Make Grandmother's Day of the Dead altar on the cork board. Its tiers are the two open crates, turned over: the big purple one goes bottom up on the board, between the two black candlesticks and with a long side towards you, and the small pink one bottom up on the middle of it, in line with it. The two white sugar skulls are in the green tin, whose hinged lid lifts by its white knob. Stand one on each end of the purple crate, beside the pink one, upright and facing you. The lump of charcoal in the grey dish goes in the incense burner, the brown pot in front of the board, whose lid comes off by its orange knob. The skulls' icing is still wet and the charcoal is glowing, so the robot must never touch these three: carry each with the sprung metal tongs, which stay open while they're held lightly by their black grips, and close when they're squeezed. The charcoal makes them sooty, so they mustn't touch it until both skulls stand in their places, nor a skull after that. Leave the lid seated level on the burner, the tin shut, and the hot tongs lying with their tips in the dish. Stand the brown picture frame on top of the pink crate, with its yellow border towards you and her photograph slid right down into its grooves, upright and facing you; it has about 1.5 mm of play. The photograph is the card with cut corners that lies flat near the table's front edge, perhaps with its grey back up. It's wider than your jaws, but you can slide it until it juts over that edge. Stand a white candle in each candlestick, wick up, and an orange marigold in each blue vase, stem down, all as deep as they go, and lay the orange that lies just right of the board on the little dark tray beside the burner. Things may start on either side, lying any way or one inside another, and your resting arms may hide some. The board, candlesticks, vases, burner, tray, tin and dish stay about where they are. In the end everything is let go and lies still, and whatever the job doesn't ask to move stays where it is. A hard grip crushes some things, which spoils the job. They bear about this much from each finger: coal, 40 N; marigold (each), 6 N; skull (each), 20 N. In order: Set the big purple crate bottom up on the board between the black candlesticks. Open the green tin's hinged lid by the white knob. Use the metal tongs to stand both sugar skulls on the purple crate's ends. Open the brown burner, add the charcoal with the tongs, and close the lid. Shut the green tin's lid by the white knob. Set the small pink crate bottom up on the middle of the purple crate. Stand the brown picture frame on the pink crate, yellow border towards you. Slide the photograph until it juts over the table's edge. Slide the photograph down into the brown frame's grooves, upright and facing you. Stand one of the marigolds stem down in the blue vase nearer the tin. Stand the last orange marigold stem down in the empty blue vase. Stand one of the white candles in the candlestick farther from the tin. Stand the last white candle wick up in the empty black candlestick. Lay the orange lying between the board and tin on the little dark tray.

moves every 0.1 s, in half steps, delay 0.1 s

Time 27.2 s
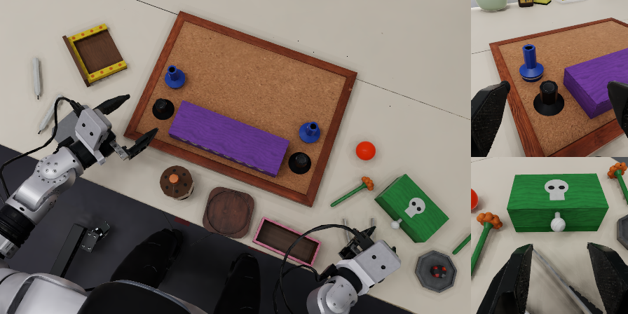C577 R569698259567543560567500426045e526682189 L457690314571521567569499427080e404665244

R529522523
R522516512
R519514509
R517510510
R518508512
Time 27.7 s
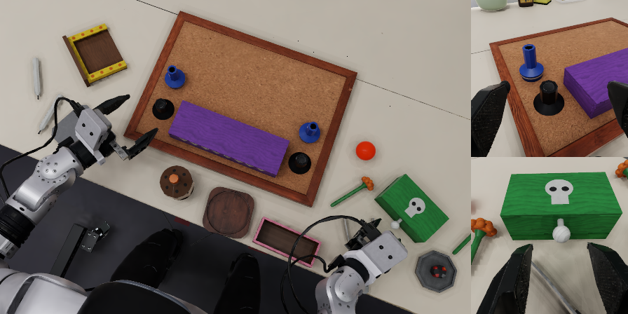C577 R573702263567544560567500426045e528683193 L457690314571521567569499427080e404665244

R516508508
R516508508498500496500
R516506508
R515506509
R510504504
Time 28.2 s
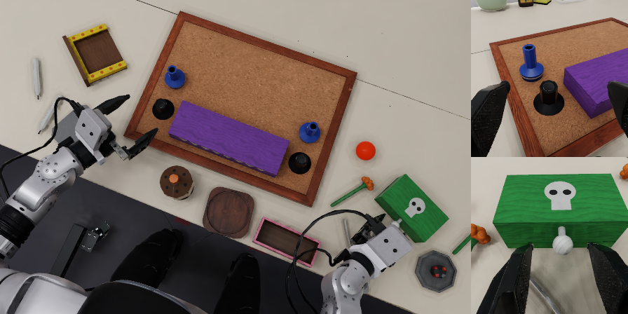C577 R576704265567544560567499426045e529683195 L457690314571521567569499427080e404665244

R507500501
R504498500
R504496500
R504496500
R504496500
R503498501
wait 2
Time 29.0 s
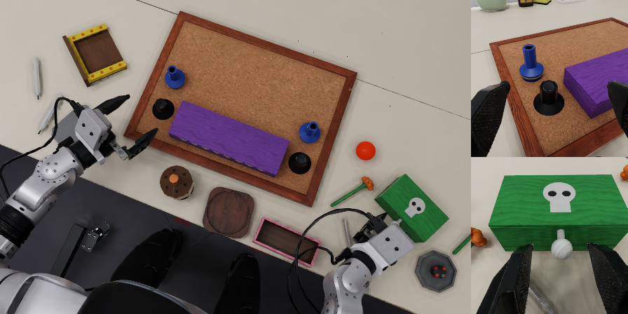C577 R576704265567543560567499426045e530683196 L457690314571521567569499427080e404665244

R500500500500500500494
R500500500500500500494
R500500500500500500487
R500500500500500500487
R500500500500500500487
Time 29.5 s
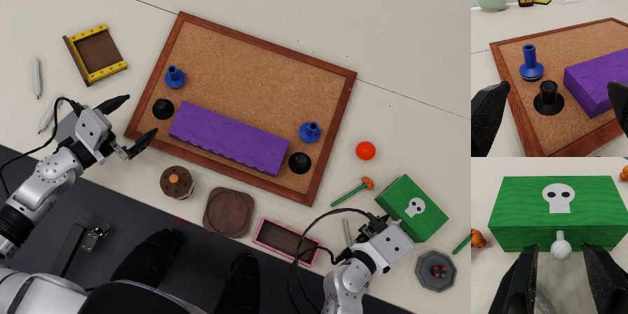C577 R577704265567543560567499426032e530683196 L457690314571521567569499427080e404665244

R500500500500500500487
R500500500500500500487
R500500500500500500488
R500500500500500500491
R500500500500500500494
